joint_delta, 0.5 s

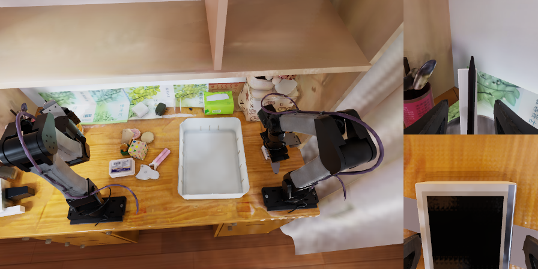R joints 14 84 34 -41 12 95, 191 -337 15, 2 -20 -98, -99 -16 1, 85. L joints 16 98 16 81 -24 -1, 344 521 164, 77 64 -2, 64 -77 1, 39. Camera -202 -12 858, 50 -3 -86, -6 -100 0

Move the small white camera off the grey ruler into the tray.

R500491508484500500492 L499496500486495503501
